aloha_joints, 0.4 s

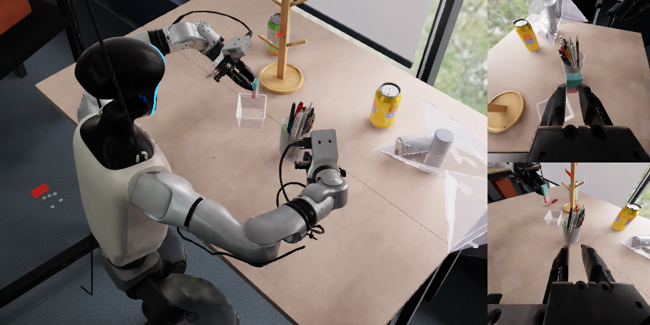R joints -62 -80 55 13 73 7 51, 348 -147 169, 44 80 -40, 87 -49 -1, 18. L joints -73 62 -48 19 -52 33 -51, 376 106 166, 37 -74 -56, -89 -45 1, 18. Camera -222 -687 1069, 37 52 -77, 81 -58 0
[-1.278, 1.085, -0.833, 0.331, -0.907, 0.585, -0.887, 0.21, -1.088, -1.402, 0.968, 0.235, 1.273, 0.125, 0.892, 0.22]

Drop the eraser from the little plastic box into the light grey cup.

[-1.279, 1.085, -0.804, 0.319, -0.941, 0.588, -0.872, 0.00, -1.088, -1.402, 0.968, 0.235, 1.273, 0.125, 0.892, 0.22]
